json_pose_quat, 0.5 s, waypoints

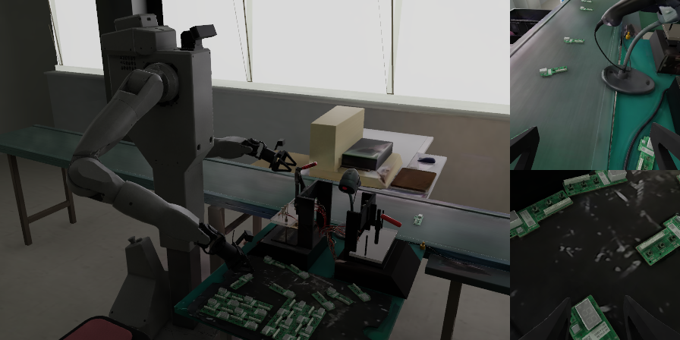R 469 -367 56, 60 40 -69, 58 -81 4, 42. L 455 250 229, 94 -1 -35, -1 -100 -1, 89. Camera 947 -1665 931, -31 89 -34, 94 33 0
{"right": {"position": [0.469, -0.367, 0.056], "rotation": [0.102, -0.873, -0.288, -0.379], "gripper": 0.042}, "left": {"position": [0.455, 0.250, 0.229], "rotation": [0.001, 0.822, -0.005, 0.570], "gripper": 0.089}}

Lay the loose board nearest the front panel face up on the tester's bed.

{"right": {"position": [0.453, -0.358, 0.048], "rotation": [0.024, -0.887, -0.071, -0.456], "gripper": 0.043}, "left": {"position": [0.456, 0.251, 0.231]}}
